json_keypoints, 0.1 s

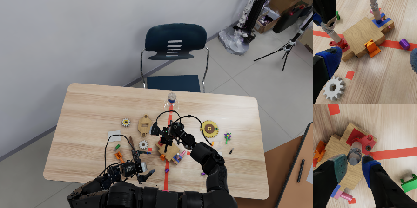R 328 34 100, 5 27 -96, 99 -13 1, 16. L 201 83 121, 43 -82 -39, -89 -32 -31, 80. Camera -28 50 1249, 44 3 -90, 9 -100 1
{"right": {"points": [322.5, 1.1, 215.2, 310.1, 36.0, 99.6, 346.0, 31.3, 100.1]}, "left": {"points": [149.5, 181.3, 167.3, 156.1, 67.2, 105.4, 245.4, 99.3, 136.3]}}

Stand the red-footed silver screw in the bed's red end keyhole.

{"right": {"points": [322.0, 0.7, 212.8, 317.1, 34.7, 97.4, 336.9, 32.1, 97.5]}, "left": {"points": [150.8, 180.8, 168.6, 157.5, 66.5, 106.9, 247.1, 98.7, 138.4]}}
